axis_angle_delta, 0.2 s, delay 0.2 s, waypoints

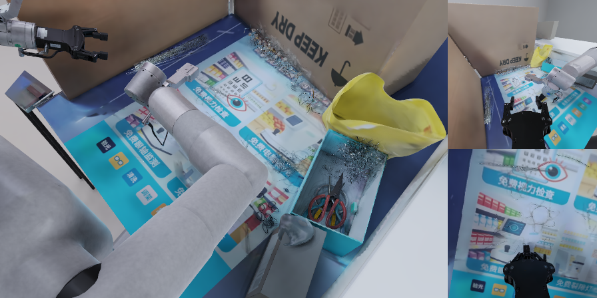R 430 76 34, 24 -1 -97, -2 -100 0, 0. L 406 242 289, 65 -68 -34, -72 -69 0, 60. Camera 46 -336 806, 44 28 -85, 54 -84 0

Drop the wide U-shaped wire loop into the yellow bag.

right position: 0.2 -0.1 0.2; rotation: -0.02 -0.87 0.50 0.5
left position: 0.0 0.0 0.0; rotation: 0.61 -0.05 0.79 0.3; gripper: 6.0
